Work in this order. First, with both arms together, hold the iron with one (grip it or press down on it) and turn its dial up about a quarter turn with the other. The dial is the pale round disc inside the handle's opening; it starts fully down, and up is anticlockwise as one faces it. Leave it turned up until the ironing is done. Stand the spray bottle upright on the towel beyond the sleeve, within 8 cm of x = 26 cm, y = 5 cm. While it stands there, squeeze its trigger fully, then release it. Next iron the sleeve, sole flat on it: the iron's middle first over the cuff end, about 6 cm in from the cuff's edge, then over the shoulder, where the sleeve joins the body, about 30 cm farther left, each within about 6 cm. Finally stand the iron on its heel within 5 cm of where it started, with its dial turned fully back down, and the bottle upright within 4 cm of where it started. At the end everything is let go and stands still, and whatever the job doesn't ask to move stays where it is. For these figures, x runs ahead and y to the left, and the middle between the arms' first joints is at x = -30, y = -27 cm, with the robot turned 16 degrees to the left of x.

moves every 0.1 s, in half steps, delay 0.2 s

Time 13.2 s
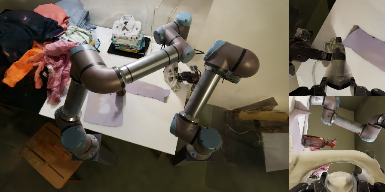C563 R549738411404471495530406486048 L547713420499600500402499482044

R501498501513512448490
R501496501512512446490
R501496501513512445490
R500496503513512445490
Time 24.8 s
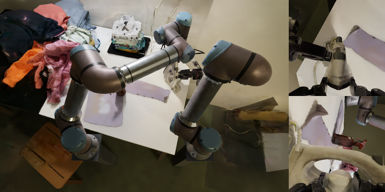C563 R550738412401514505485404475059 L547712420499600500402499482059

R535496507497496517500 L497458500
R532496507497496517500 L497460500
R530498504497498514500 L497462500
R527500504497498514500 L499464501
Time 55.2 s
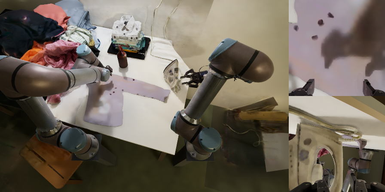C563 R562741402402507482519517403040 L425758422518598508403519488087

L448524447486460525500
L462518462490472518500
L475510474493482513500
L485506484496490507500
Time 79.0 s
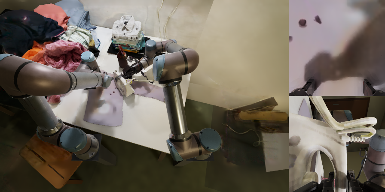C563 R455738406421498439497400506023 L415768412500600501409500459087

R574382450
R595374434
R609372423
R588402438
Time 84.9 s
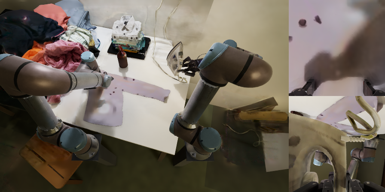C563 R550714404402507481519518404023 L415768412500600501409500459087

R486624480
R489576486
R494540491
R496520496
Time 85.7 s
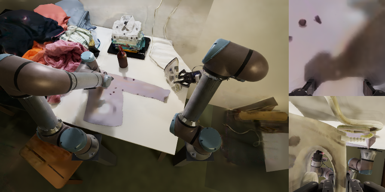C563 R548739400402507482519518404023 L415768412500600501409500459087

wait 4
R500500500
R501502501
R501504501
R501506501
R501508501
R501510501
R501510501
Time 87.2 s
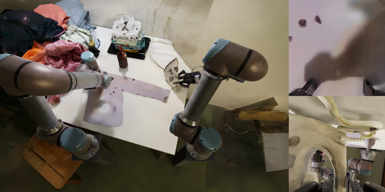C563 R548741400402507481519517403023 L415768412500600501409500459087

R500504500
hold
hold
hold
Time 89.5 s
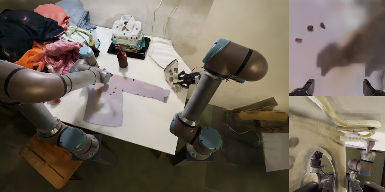C563 R548742400402507481519518404023 L415756413500600500409500459087

L545374548
L558382561
L576384580
L590384594
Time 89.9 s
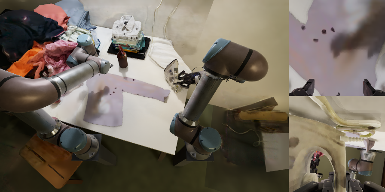C563 R548742400402507481519518404023 L420737418500600500409500459087

L598390603
L602392607
L605394610
L580420584
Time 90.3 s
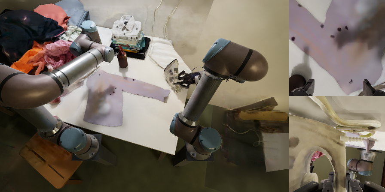C563 R548742400402507481519518404023 L429725428500600500409500459087

L580420584
L581420585
L590412594
L598404603
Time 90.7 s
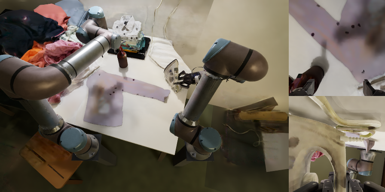C563 R548742400402507481519518404023 L440714439500600500409500459087

L602400607
L579422583
L555446556
L531470531
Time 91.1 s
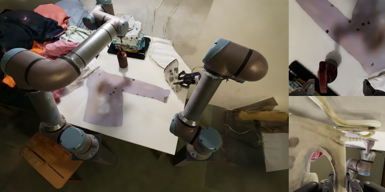C563 R548742400402507481519518404023 L451704451500600500409500459087

L517484514
L508492506
L504496501
hold
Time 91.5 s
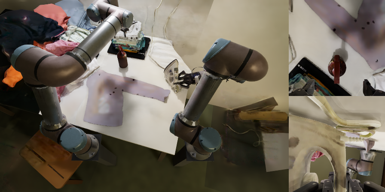C563 R548742400402507481519518403023 L456699457500600500409500459087

hold
hold
hold
hold
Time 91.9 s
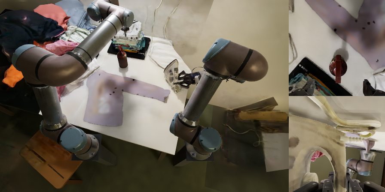C563 R548742400402507481519518404023 L457698457500600500409500459087

hold
hold
L499496501
L499494501
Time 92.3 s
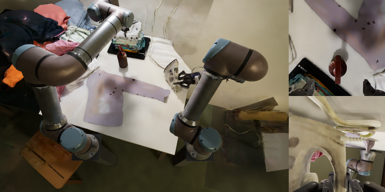C563 R548742400402507481519518404023 L457699457500600500409500459087

L499496501
hold
hold
hold
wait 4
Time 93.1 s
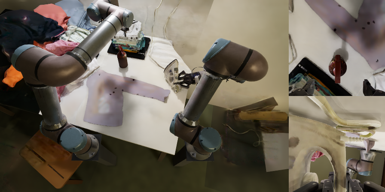C563 R548742400402507481519518404023 L457698457500600500409500459087

L500532503
L499596507
L494660508500498500500
L491680506
L493648501
L494602500
L496560499
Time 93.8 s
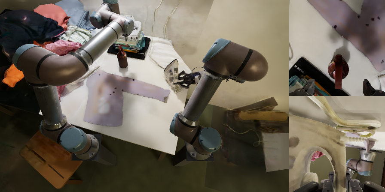C563 R548742400402507481519518404023 L456714458500600501409501459087

L499534499
L499520499
L499514499
L499510499
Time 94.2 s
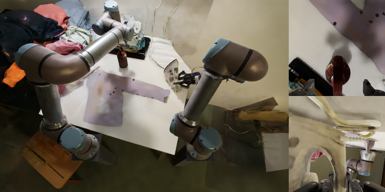C563 R548742400402507481519518404023 L456720458500600501409501459087

L500506500
hold
hold
hold
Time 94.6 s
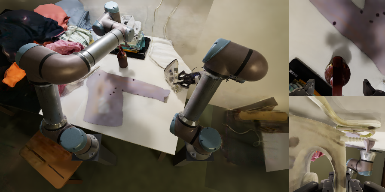C563 R548742400402507481519518404023 L456722458500600500409500459087

hold
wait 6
R500500500500500500517 L500500500500500500460
R500500500500500500517 L499500499500500500460
R500500500500500500517 L499500499500500500460
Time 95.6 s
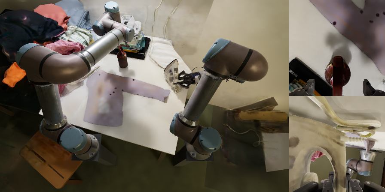C563 R548742400402507481519518404023 L456722458500600500409500459087

R500500500500500500517
R500500500500500500515 L500500500500500500460
L500500500500500500460
L500500500500500500460
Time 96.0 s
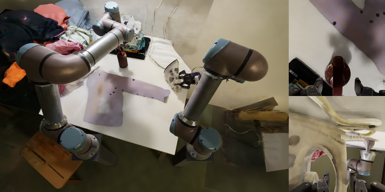C563 R548742400402507481519518403040 L456722458500600500409500459054

L500500500500500500460
L500500500500500500460
L500500500500500500471
L500500500500500500481
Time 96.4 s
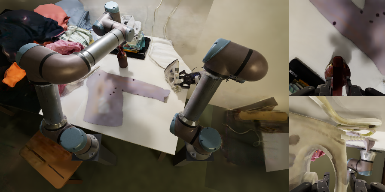C563 R548742400402507481519518403040 L456722458500600500409500459023

L500498500500500500482
L500498500500500500482
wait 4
R511500503
R523498506
R535498507
R542498509
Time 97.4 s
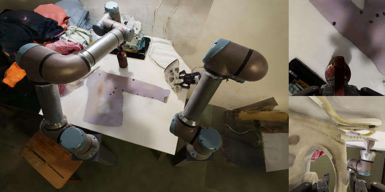C563 R548742400402507481519518404040 L456722458500600500409500459017

R545498509
R548498509
R548498509
R548498509
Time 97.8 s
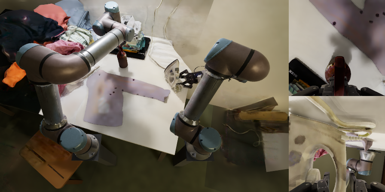C563 R553741401402507481519518404040 L456722458500600500409500459017

R541496519493500501500
R532496527487500501500
R524494536483502500500
R520492540477502500500
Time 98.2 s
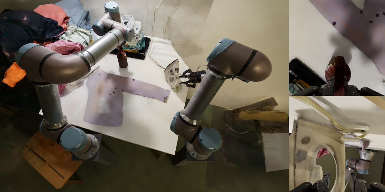C563 R558741403402507481519517403040 L456722458500600500409500459017

R515492544477502500500
R514492543477502500500
R510494533467502501500
R507496524456504501500
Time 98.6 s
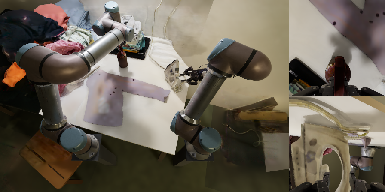C563 R561740407402506482519510402040 L456722458500600500409500459017

R504498516446504500500
R503498511439506498500
R503500509435506500500
R501500507434506498500
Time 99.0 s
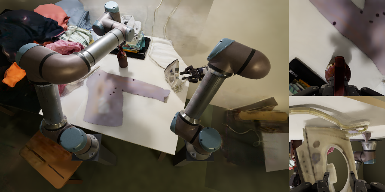C563 R562739411402503482518494402040 L456722458500600500409500459017

R501500507432506500500
R501500507432506500500
R501500507432506500500
R501500507432506500500
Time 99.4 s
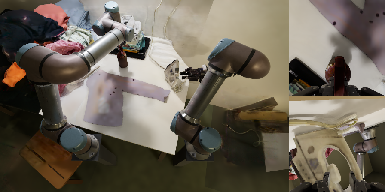C563 R562739412401499485515465408040 L456722458500600500409500459017

R503500506432506500500
R503500506432506500500
R503500506432506500500
R501500507432506500500
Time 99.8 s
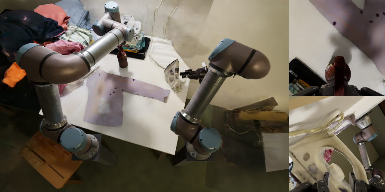C563 R562738412401496488513443419040 L456722458500600500409500459017

R501500507432506500500 L500494500
R501500507432506500500 L500486500
R501500504441506500500 L500478500
R500502503449504500500 L500472500
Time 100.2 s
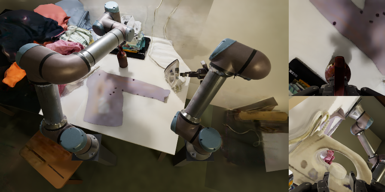C563 R562738413401493492510421440040 L456722458500600500409500459017

R500502503460504500500 L500470500
R501500501469502500500 L500472500
R501500501472502500500 L501472501
R501500501477502500500 L501476501
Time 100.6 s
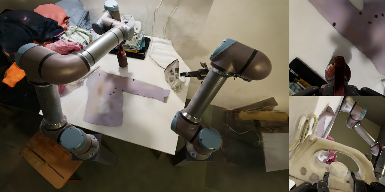C563 R563738414400492495509411455040 L455719458500600500409500459017

R501500501480502500500 L501478501
R500500500483502500500 L501480501
R500498500486502500500 L500480500
R500498500487502501500 L500482500
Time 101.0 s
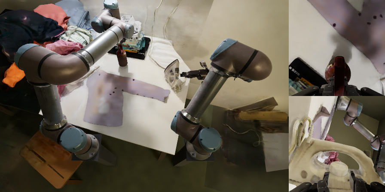C563 R563738414400492496509407464040 L456716458500600500409500459017

R500500500489502500500 L500484500
R501500501489502500500 L500486500
R500500500492500500500 L501486501
R500500500492500500500 L501488501
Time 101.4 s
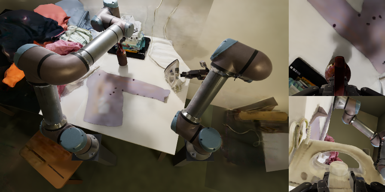C563 R563738414400492498508405470040 L455714458500600500409500459017

R500500500492500500500 L501488501
R500500500492500500500 L501488501
R499500501493500499500 L500488500
R500500503494502500500 L500488500
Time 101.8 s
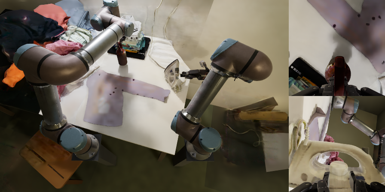C563 R563738414400492498508404473040 L456713458500600500409500459017

R501500501494502500500 L500488500
R501500501 L500488500
R500498500494500500500 L501490501
R500498500494500500500 L501490501
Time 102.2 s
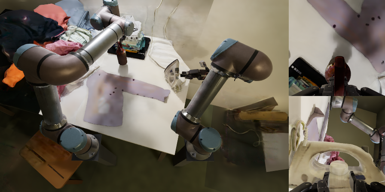C563 R563738414400492499508403476040 L455712458500600500409500459017

L501490501
L501492501
L500494500
L500496500
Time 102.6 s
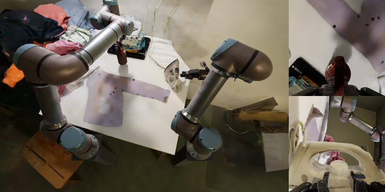C563 R563738414400492499508403478040 L456711458500600500409500459017

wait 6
L503498492
L509494463
L516490422
L522490371
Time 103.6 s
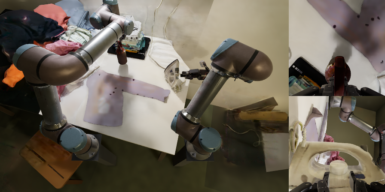C563 R563738414400492499508403479040 L456710457500600500409500459017

L524490325
L517498287
L506510261
L492524250
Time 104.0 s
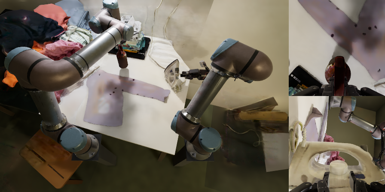C563 R563738414400492499508403479040 L458709441500600500409500459017

L479536257
L468546276
L466548312
L470544358
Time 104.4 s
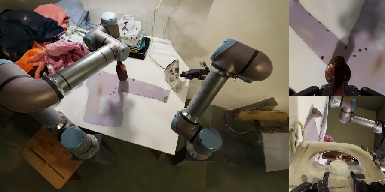C563 R563738414400492499508403479040 L458710415500600500409500459017

L478532407
L486522446
L492512472
L496508487
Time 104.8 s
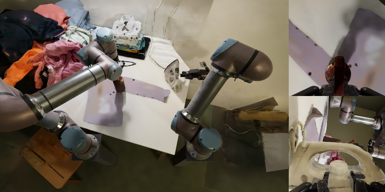C563 R563738414400492499508403479040 L455715397500600500409500459017

L499504493
L500504497
hold
hold
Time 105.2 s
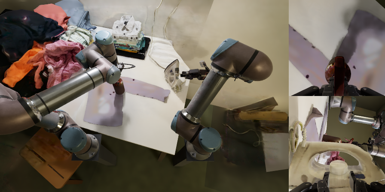C563 R563738414400492499508403479040 L454716394500600500409500459017

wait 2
L500508500
L500524500
L500532500
L500530500
L500522500
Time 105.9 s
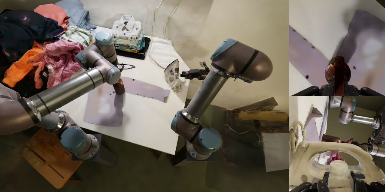C563 R563738414400492499508403479040 L454717394500600500409500459017

L500514500
L500508500
L500506500
hold
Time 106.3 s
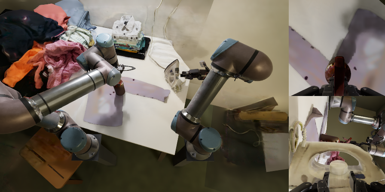C563 R563738414400492499508403479040 L454719394500600500409500459017

hold
hold
L500500500500500500540
L500498500500500500540
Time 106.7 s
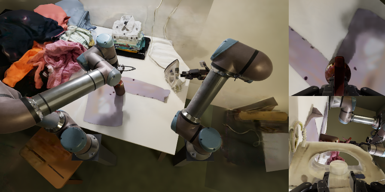C563 R563738414400492499508403479040 L454720394500600500409500459017

L500478500500500500540
L500460500500500500540
L500420500500500500540
L500384500500500500532
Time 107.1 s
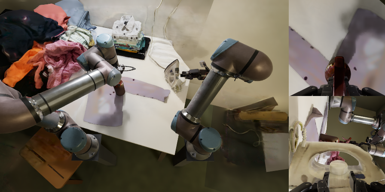C563 R563738414400492499508403479040 L454720394500600500409500459029

L500398500500500500516
L500422500500500500513
L499450499501500499510
L500472500
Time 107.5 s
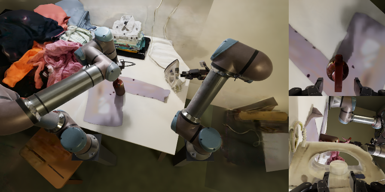C563 R563738414400492499508403479040 L454710394499600500409499459062

L500484500
L500490500
hold
hold
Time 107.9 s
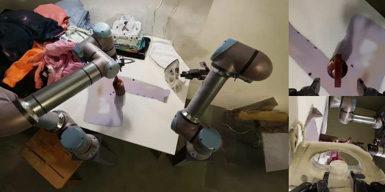C563 R563738414400492499508403479040 L454705394500600500409500459069

hold
L500504500
L500504500
L500506500
L500504500
L500504500
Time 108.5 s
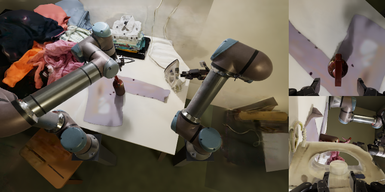C563 R563738414400492499508403479040 L454704394500600500409500459069

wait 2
L507498504
L530486519499502501500
L565470537499506501500
L610450557500508500500
L656436576500512500500
